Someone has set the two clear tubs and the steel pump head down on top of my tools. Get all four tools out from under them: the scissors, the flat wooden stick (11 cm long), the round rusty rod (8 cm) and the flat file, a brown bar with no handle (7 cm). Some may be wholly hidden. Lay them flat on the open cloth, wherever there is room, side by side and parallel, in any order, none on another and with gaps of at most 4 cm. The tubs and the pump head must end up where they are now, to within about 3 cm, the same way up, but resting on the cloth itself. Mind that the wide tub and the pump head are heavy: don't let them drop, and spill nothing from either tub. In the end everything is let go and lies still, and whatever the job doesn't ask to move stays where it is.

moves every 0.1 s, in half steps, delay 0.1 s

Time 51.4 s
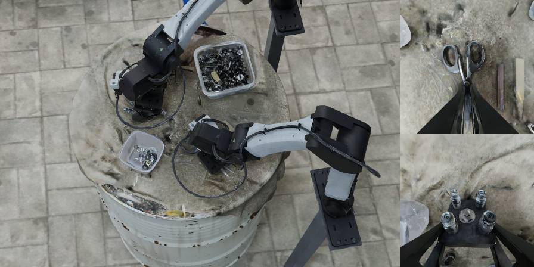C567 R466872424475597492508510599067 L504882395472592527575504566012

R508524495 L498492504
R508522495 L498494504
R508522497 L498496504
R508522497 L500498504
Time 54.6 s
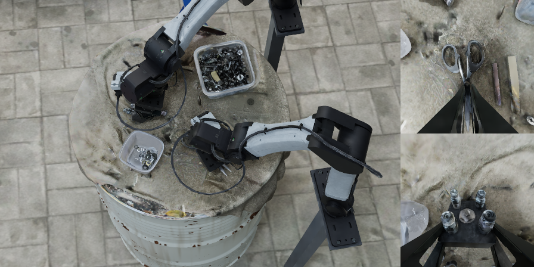C567 R466872423473596494508508599067 L504880396473591531582505557012

R504496500 L500506498
R504496500498500498518 L500506498500500498514
R504496500498500498518 L502506498500500498512
R504496500498500498516 L502506498500500498509
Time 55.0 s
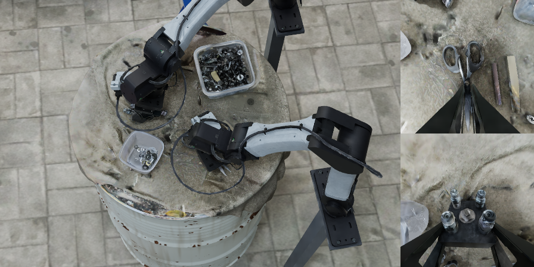C567 R467872422475596492508510599082 L504879396473591531582505556024

R501498508 L502508496
R499498512 L502510496
R497498512 L504508498
R503474512 L504482500
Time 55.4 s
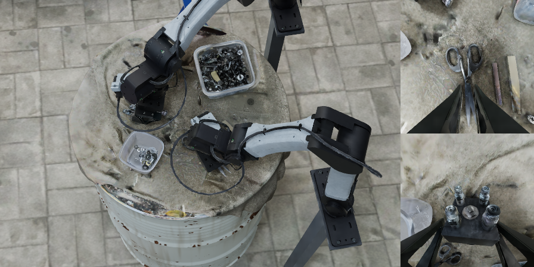C567 R467872422475597492508511599083 L504880396474591531582504556024

R509452515 L502454500
R509428509 L501434486496488496500
R508410505497500508500 L496418476496476498500
R510394497495494512500 L496426448491452491509
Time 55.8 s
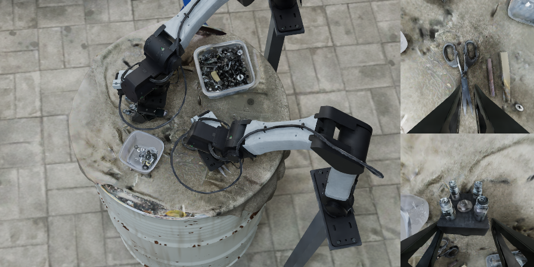C567 R470868424479598496508506599083 L507875395481594529581499558024

R515384491493490514500 L499444424485432485509
R517400461492460526479 L504454408480418477509
R519424435493430538479 L507454400478410474505
R528456422501406542474 L503452400476408476505
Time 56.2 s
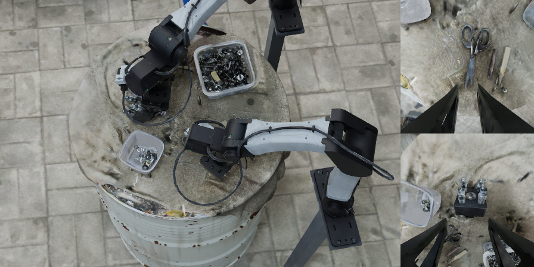C567 R471857417471595486493513599064 L509868381490598515556493583036

R539484429513396541483 L505458400474408476500
R537498432517392543481 L506472416477422478500
R533498434517392545488 L505482430479436483500
R533490434515392543488 L501490456485458491500
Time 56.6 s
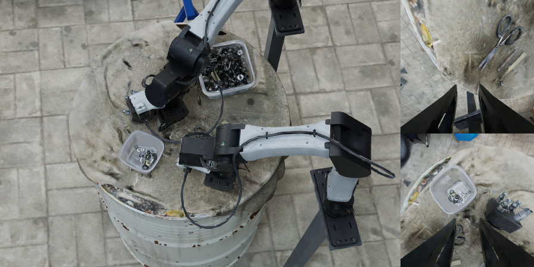C567 R476859401462587468437501578035 L511862366501600503516497599039

R535484428511392543493 L498496474488476497500
R522496441508418531500 L499498484490486499500
R513520459509444519500 L501500486492492497500
R508526478507468511500 L501500488492494499500
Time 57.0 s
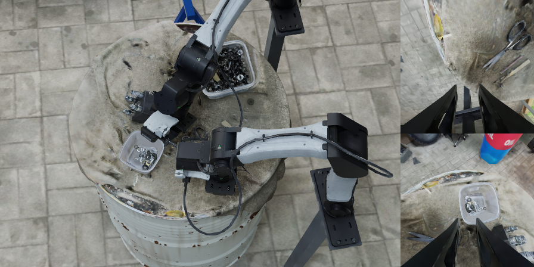C567 R477857392463582456415489551031 L510861365501600502510498599039

R503526486506480504500 L503500488492494499500
R504518494506488502500 L503500490494496500500
R504512494502492500500 L502498494
R504510494502494500500 L502498496
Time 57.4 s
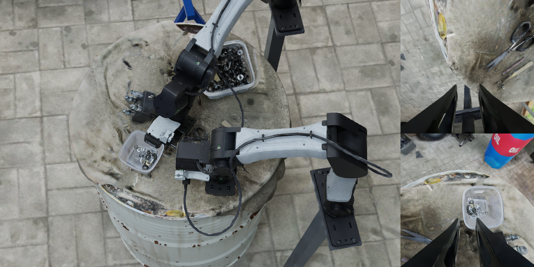C567 R477859391464582456412486546031 L511862364502600499508501600039

R504510496
R504508496
R502506496
R502502496
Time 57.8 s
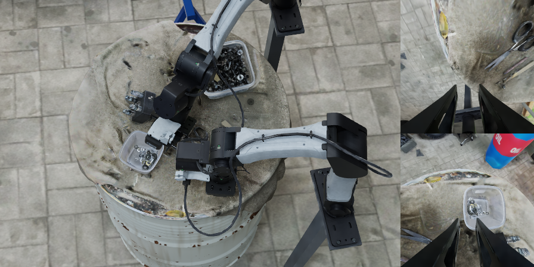C567 R477860391465583456411486544031 L511862363502600499508501600039

hold
hold
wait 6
R497512492
R491526481
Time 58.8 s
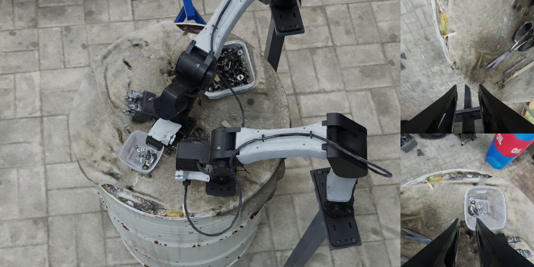C567 R477860390465582455411486543031 L511862363502600499508501600039

R489538479
R491542483
R491536485
R489528485
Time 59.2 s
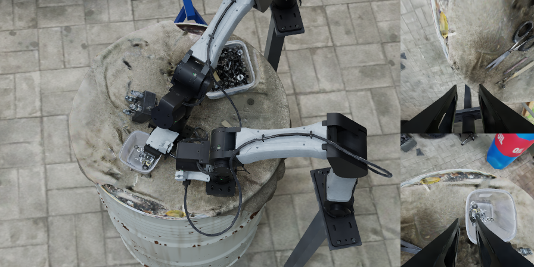C567 R476867387466583456411486543031 L511862363502600499508501600039

R489524485
R489524487
R493518491
R496510498
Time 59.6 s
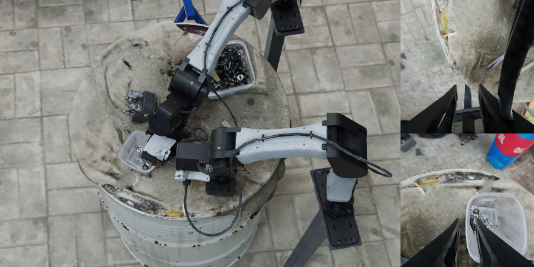C567 R474871384465583455411486543031 L511862363502600499508501600039

hold
hold
hold
R498500500500502500469
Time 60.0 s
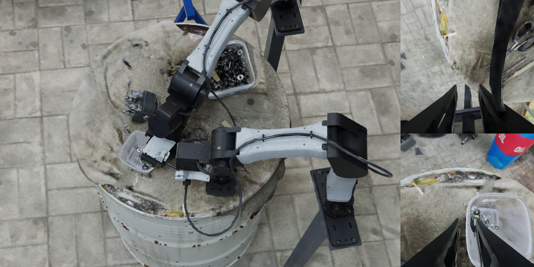C567 R474871384466583455411486543031 L511861363502600499508501600039

R498500500500502500469
R498500500500502500491
R502508504
R502508504
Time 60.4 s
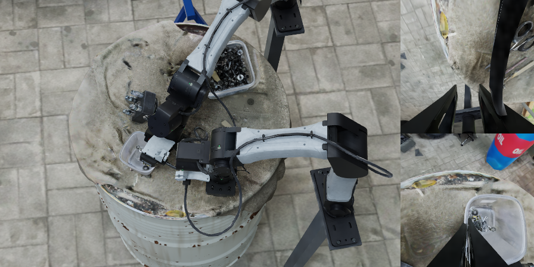C567 R473870384465582455411485543003 L511861363501600499508501600039

R502508504
R502490504
R504472502
R502440502
R498410496
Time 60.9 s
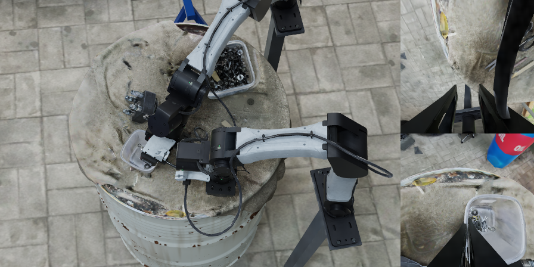C567 R474869386467585458411487543003 L511861363501600499508501600039

R492382505494498506498
R487372519492498505498
R485380545494498506498
R478372561489498507498
